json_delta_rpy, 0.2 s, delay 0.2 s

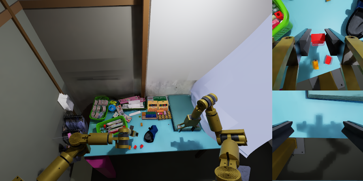R 436 -451 151, 3 1 -100, 2 -100 -1, 91. L 464 -42 93, 36 -14 -92, -32 -95 1, 27. Camera -41 -56 1217, 65 -2 -76, -5 -100 -1

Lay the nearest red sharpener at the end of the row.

{"left": {"position": {"x": -23.6, "y": -36.9, "z": -10.1}, "rotation": {"roll": -0.8, "pitch": -1.9, "yaw": -11.5}, "grip": 0.26}}
